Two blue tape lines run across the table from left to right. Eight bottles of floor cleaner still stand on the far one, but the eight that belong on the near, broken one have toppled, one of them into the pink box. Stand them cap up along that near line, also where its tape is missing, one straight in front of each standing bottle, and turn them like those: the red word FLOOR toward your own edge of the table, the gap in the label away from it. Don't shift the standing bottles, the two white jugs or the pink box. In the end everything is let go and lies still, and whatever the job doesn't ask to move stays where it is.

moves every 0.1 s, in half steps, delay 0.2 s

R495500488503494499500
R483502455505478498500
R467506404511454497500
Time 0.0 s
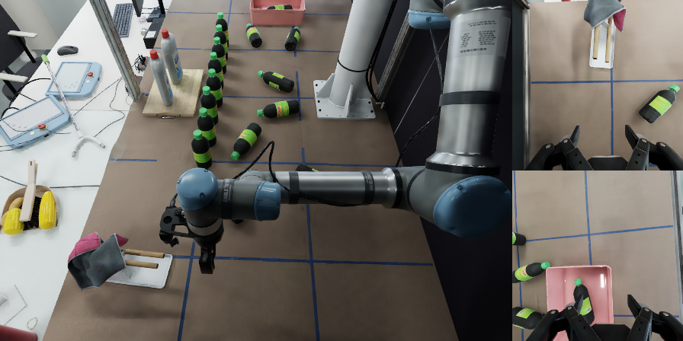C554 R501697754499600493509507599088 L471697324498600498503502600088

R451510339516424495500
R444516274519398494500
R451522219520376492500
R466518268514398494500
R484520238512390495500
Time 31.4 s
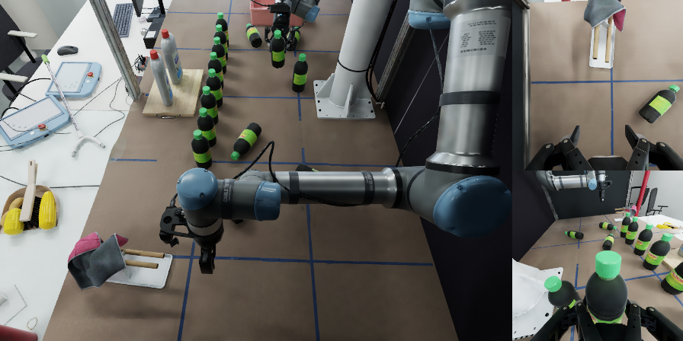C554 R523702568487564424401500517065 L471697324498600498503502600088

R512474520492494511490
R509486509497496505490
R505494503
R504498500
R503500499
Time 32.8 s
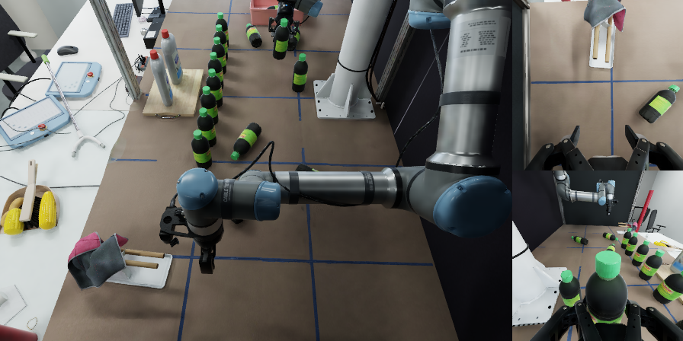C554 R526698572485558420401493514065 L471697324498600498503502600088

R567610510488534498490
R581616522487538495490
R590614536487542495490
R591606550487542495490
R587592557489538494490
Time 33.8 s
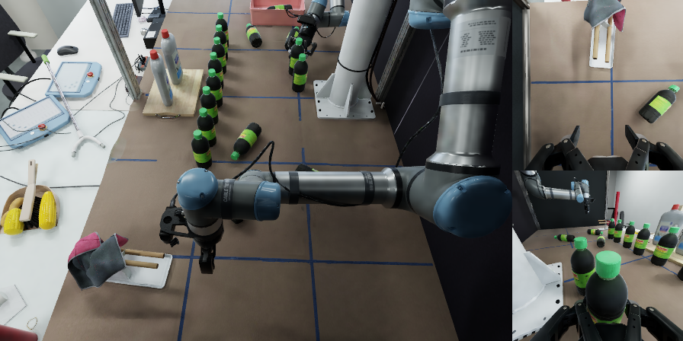C554 R547725580460551424411499546065 L471697324498600498503502600088

R504506509
R502504505
R500502504
R501502503
hold
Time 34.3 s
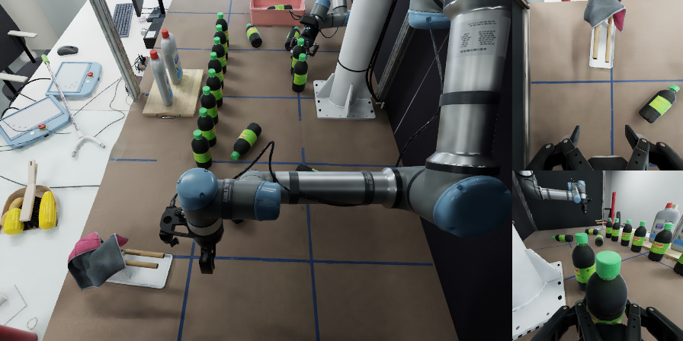C554 R548726581459550424412500548065 L471697324498600498503502600088

hold
hold
hold
R500500500500500500523
R500500500500500500523
R500500500500500500523
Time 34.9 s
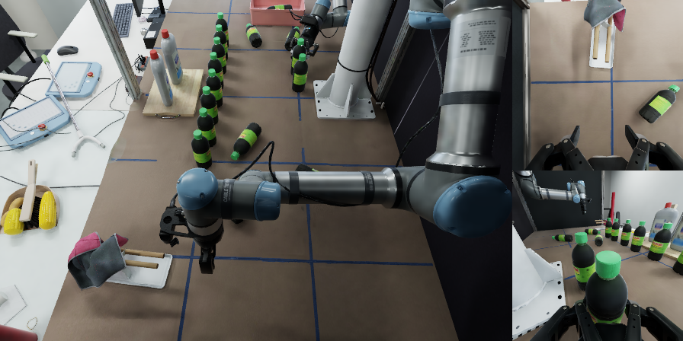C554 R548726582458550424412500548065 L471697324498600498503502600088

R500500500500500500523
R500500500500500500520
R500500500500500500505
hold
hold
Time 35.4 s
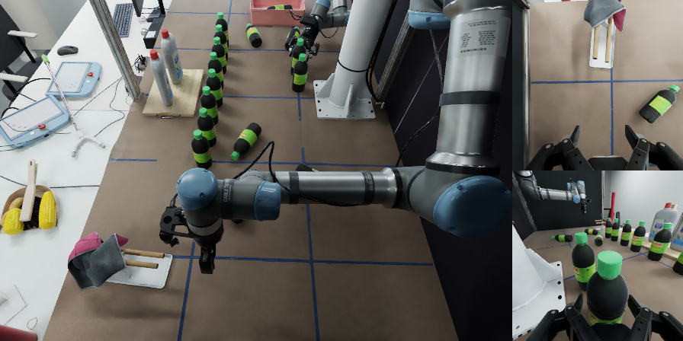C554 R548726582458550424412500548087 L471697324498600498503502600088

R506502514504496502500
R520506551512490507500
R544508602526478511500
R563504655540466519500
R574496695551454524500
R576482716556446527500
R568470714556442527500
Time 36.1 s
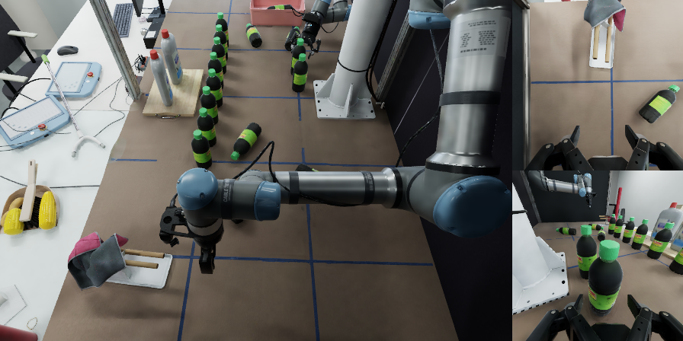C554 R554727595463557427408490539087 L471697324498600498503502600088

R554462689549446523500
R539464645538456518500
R525472594526470511500
R514482555514482507500
R507488526507490504500
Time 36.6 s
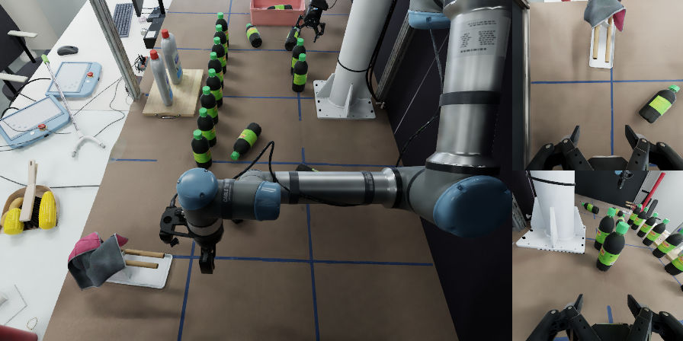C554 R562723623473571435404472509087 L471697324498600498503502600088

R502494513504494502500
R500496504
hold
hold
R495502504501502498500
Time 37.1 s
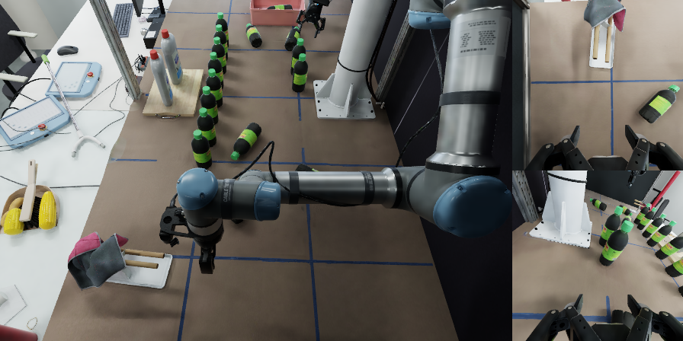C554 R563722627475573436404471503087 L471697324498600498503502600088

R484508517504504493500
R469516538507510486500
R453522563511516479500
R440528588516522470500
R433526610517528464500
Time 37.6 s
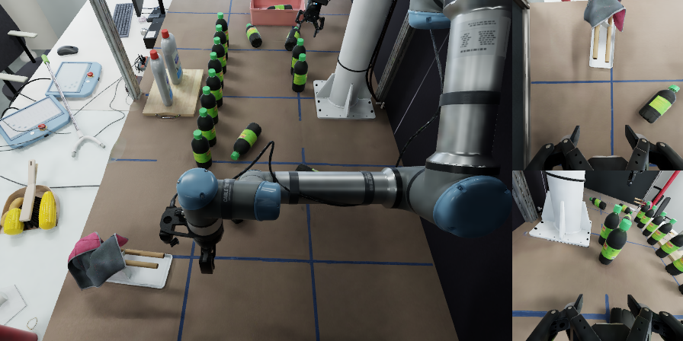C554 R561723629477575438404474505087 L471697324498600498503502600088

R433522623520534458500
R438514626518538457500
R449508614516536461500
R464504590511530470500
R477502560507522479500
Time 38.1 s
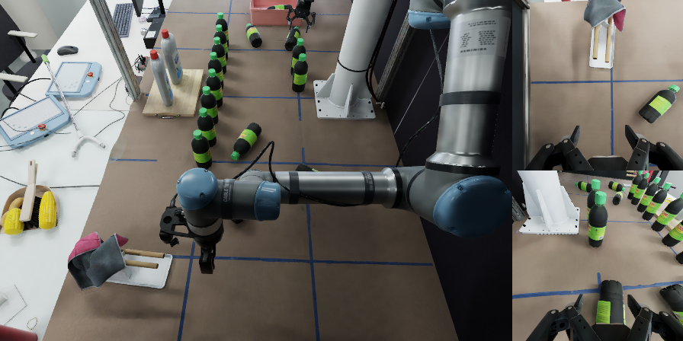C554 R551726646483584448402492518087 L471697324498600498503502600088

R488502536504514488500
R492502519501508494500
R495502509
R498502504
hold
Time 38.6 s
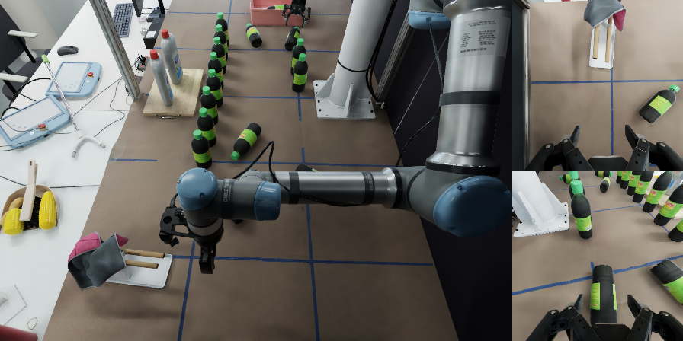C554 R549726653486587452404499527087 L471697324498600498503502600088

hold
hold
hold
hold
hold
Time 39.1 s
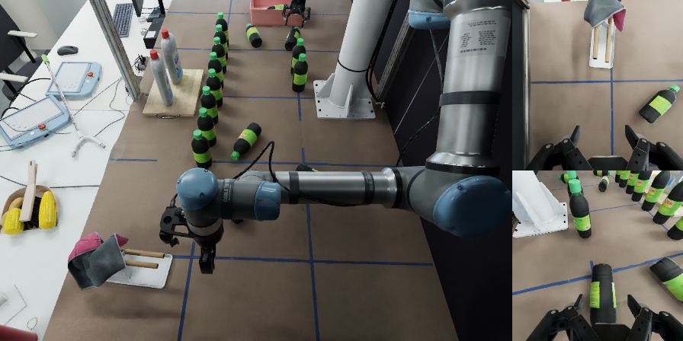C554 R548726654486587452404500527087 L471697324498600498503502600088

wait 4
R499536502
R501604503
R504636502
R504620502
R504586500
R503550499
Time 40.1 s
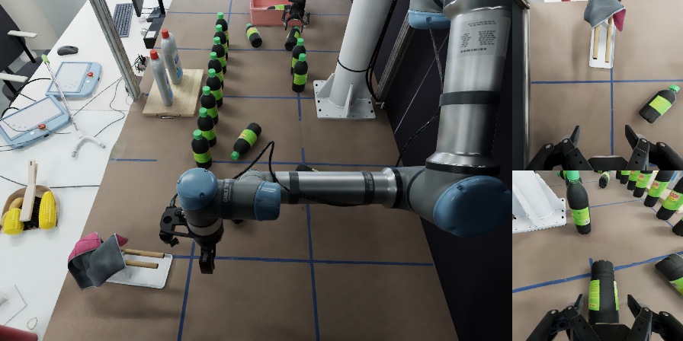C554 R549737654486587452404500527087 L471697324498600498503502600088

R502524501
R502512501
R502506501
hold
hold
